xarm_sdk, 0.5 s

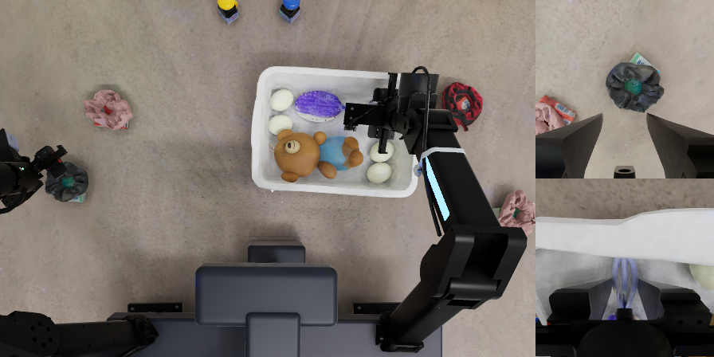R 487 -243 39, 32 14 -94, -95 5 -32, 33. L 323 459 121, 8 5 -100, -59 81 -1, 52. Camera 304 16 853, 2 -1 -100, 1 -100 2
right.set_servo_cartesian([486.9, -243.5, 39.1, -161.2, 8.3, -89.9])
right.set_gripper_position(339)
left.set_servo_cartesian([323.5, 459.2, 120.9, -179.5, 5.2, -143.9])
left.set_gripper_position(529)

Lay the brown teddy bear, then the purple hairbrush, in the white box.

right.set_servo_cartesian([488.0, -251.8, 32.8, -159.8, 5.1, -91.8])
right.set_gripper_position(0)
left.set_gripper_position(542)
